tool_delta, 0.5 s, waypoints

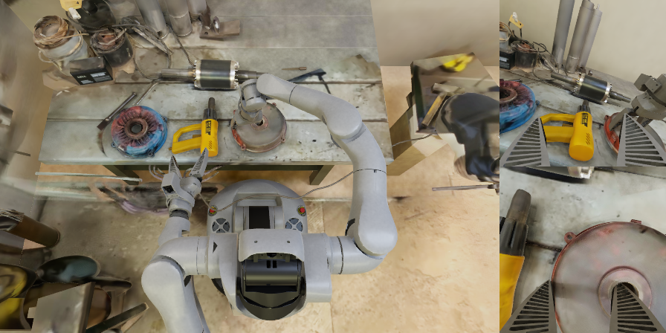R -16 1228 587, -9 98 15, 97 6 22, 92. L -209 1071 395, 1 35 94, 94 -33 11, 119. Camera 1283, 0 95 31, 100 0 0

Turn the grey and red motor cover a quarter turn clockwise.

R501503506499501500481 L500500500500500500499
